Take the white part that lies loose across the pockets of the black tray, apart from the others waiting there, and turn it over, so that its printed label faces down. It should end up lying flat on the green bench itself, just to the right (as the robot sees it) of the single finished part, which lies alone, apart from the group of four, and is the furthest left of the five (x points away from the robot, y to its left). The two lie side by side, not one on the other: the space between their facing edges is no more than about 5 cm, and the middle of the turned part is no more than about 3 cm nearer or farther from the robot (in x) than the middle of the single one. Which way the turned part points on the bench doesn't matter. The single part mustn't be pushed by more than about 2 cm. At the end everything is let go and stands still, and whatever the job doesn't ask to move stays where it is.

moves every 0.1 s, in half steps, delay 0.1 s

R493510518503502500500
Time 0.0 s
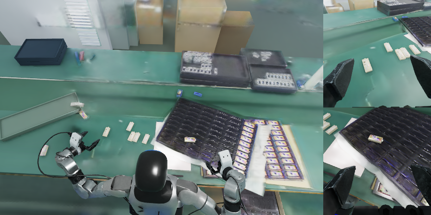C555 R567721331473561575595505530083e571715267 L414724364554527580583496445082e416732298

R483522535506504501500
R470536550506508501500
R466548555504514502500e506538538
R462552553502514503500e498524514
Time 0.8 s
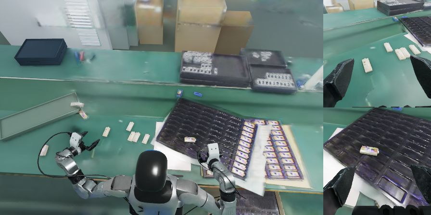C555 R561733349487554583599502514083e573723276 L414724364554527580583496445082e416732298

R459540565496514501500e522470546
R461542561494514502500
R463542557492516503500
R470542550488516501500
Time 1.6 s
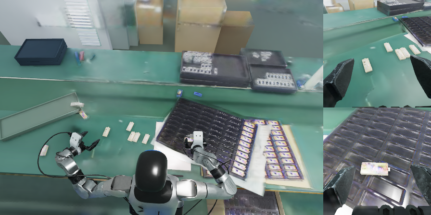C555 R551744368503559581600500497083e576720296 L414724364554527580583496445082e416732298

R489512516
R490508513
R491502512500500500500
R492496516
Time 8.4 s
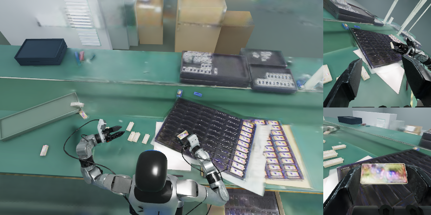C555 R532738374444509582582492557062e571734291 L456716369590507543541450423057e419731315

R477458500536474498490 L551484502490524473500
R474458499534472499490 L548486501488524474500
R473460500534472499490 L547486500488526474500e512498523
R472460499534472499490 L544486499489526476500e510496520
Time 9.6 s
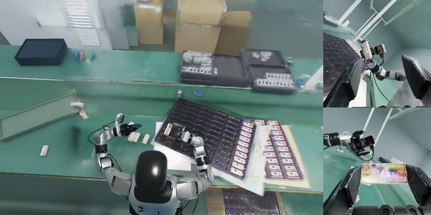C555 R508716370408470523536451580062e558740315 L478712370594467505478428434057e430735329

R453460497531472502490 L529480496491526472500
R453460497530476503490 L525482496494522475500
R462464499522482503490 L520484497494518479500
R467468499517486502490 L516486498498514484500
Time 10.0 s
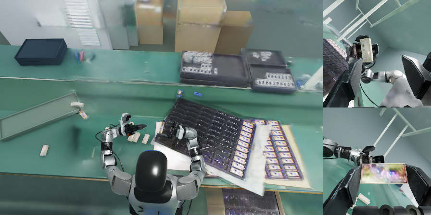C555 R499710369406467502523439576062e551738324 L482711370589455497462428442057e434736332

R476472501514490502490 L514484495500512487500
R480474503510496503490 L512484496502510489500
R484478502505500504490 L512484496501508492500
R484478502 L512484496502508493500
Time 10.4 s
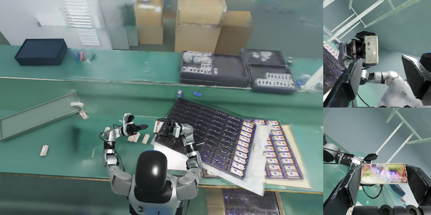C555 R495707368406467493518434573062e547736329 L483711369586449494454429446057e436737333

R484480502504500502490 L512484496504506495500
R487480502507500502490 L511484494504506495500
R488480504505502504490 L511486494504506495500
R488482504 L511484494504506495500
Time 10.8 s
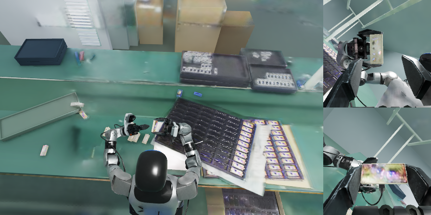C555 R492705368406467491517434573062e546735330 L485711369585448493452429448057e437737334

R490482503504502502490 L509484496504506495500
R491482502 L508484497504506495500
R495484504 L506484495504504495500
R498488504 L506486495505504496500
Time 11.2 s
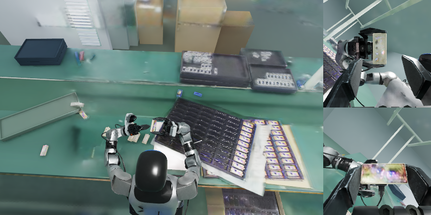C555 R491704368406467491517433572062e545735331 L485711369584447492451430449057e437737334

R499490506 L506484495505504496500e498490504
R498490504 L504486495505504496500
R500490503 L500492497
R500490503
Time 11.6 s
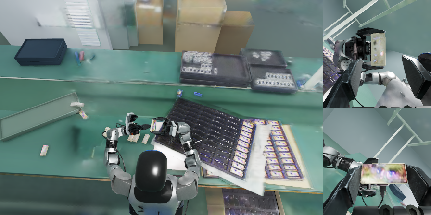C555 R490704368406466491517433572062e545735331 L486709369583446490449431449057e437736334

R501492502
R501496502
hold
hold
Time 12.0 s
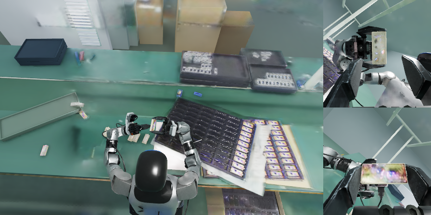C555 R490703368406466491518432571062e545734331 L486709369583446489449431449057e437736335

hold
L514494502498498501500
L526490501496496501500
L522488499
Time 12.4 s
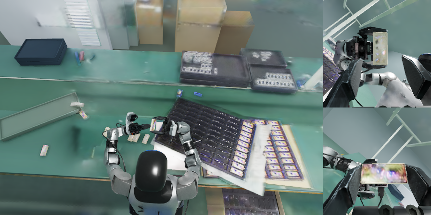C555 R490703368406466492518433572062e545734331 L487709369584446491450430449057e438736335

L518486497
L516492498
L516490495497500500500
L515490496
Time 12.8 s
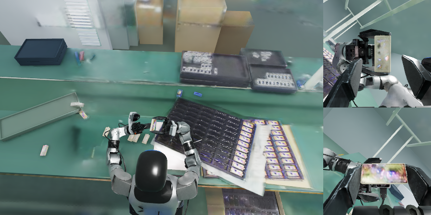C555 R490703368406466492518433572062e545734331 L491707369584446493450430449057e440737335

L514488495
L510494497
L509492496
L511492494
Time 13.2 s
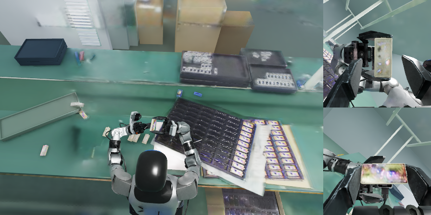C555 R490703368406466492518433572062e545734331 L493706369584446494451429450057e441738335

L511492494
L506494495502502499460
L502496496502500499460
L502498496500500500460
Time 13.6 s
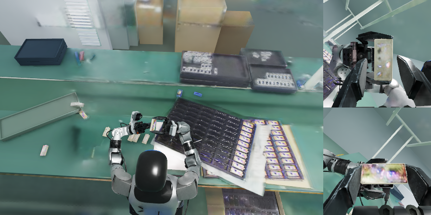C555 R490703368406466492518433572062e545734331 L494704369584445493450430449027e441738335

L503500498501500502474
L503502498500502500474
L503502498500502500474
L503502498
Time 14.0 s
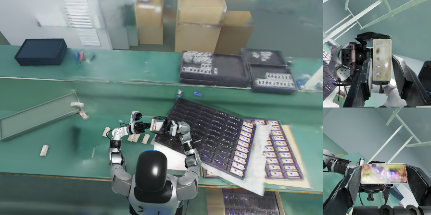C555 R491703368406466492518432571062e545734331 L494704369584446493450430449027e442738335

hold
hold
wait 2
R499500498500500500521
R499500498500500500521
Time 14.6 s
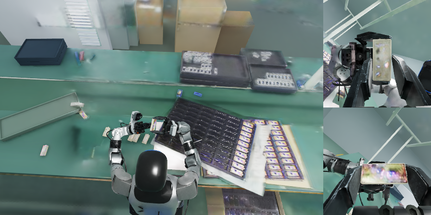C555 R491703368406466492518432571063e545734331 L494704369584445493450430449027e442738335

R499500498500500500517
L495498504
L495498504
L497498502
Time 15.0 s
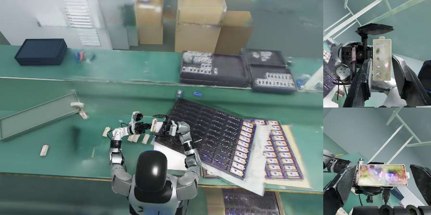C555 R490703368406466492518432571081e545734331 L494705368584446492450429450027e442738335

L497498502
R514498495 L483506510501496504490
R526494488497502500500 L468514517500494510490
R532492486488506494500 L460524520501486524490
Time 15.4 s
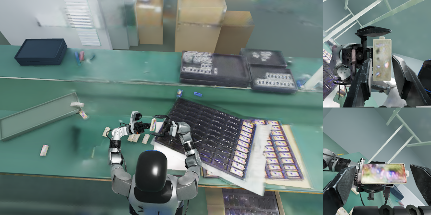C555 R491703368406467492518432572081e547735330 L492705369584447493451429448027e440737335

R530490487483510490500 L462528519501482534490
R529492488479512488500 L461530514500480540490
R530492490477514490500 L462532513500480540490
R532494493477514490500 L460534510501478539490
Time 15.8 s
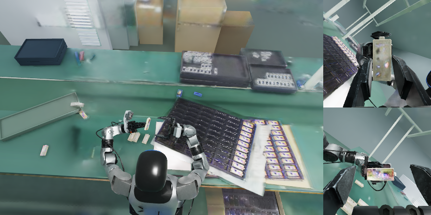C555 R497703366404473502518439577081e556734325 L485710373594466503473422444027e433733334

R534494492477514490500 L458538511501478542490
R536496495477514490500 L456540511501478542490
R539496496479514488500 L455540513501478542490
R538496497483512490500 L454544512501478539490e465470469
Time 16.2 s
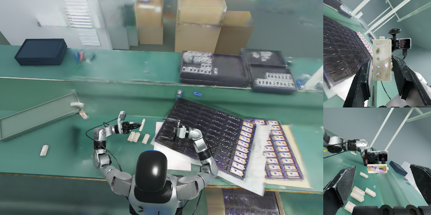C555 R503704364402483513520448583081e564731319 L478716375598491515501419441027e427728330

R536496498486510495500 L454544512503476540490e465470466
R524494502492506499500 L456546511501478539490
R515494504 L460542510501478539490
R508494504 L454544512503476540490
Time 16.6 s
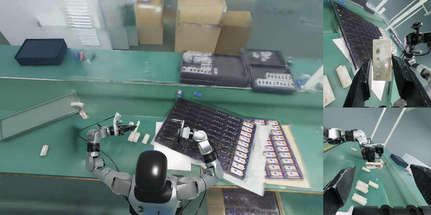C555 R507704364402488519522454586081e568728315 L470724376595515528529424442027e421723325

R508494504 L452544513503476540490
R508494504 L451540514504476539490
R508494504 L451540514505476541490
R507496502 L451542514504474542490
